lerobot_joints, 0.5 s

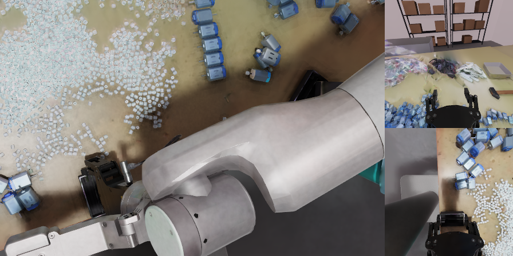R joints 68 17 -104 -116 91 63 -30, 187 53 21, -2 25 -97, 100 -1 -2, 57. L joints -11 16 -1 -116 -18 52 0, 570 232 254, 96 -13 -26, -14 -99 -1, 70. Camera 346 94 694, -16 -26 -95, -27 -91 30
{"right_j1.pos": 67.5, "right_j2.pos": 16.6, "right_j3.pos": -104.2, "right_j4.pos": -116.0, "right_j5.pos": 90.9, "right_j6.pos": 62.8, "right_j7.pos": -30.1, "right_grip.pos": 81, "left_j1.pos": -11.3, "left_j2.pos": 15.6, "left_j3.pos": -1.1, "left_j4.pos": -115.7, "left_j5.pos": -17.6, "left_j6.pos": 51.6, "left_j7.pos": -0.5, "left_grip.pos": 100}

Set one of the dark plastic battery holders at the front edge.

{"right_j1.pos": 69.4, "right_j2.pos": 15.9, "right_j3.pos": -105.7, "right_j4.pos": -115.9, "right_j5.pos": 91.8, "right_j6.pos": 61.6, "right_j7.pos": -30.5, "right_grip.pos": 70, "left_j1.pos": -11.3, "left_j2.pos": 15.6, "left_j3.pos": -1.1, "left_j4.pos": -115.7, "left_j5.pos": -17.6, "left_j6.pos": 51.6, "left_j7.pos": -0.5, "left_grip.pos": 100}
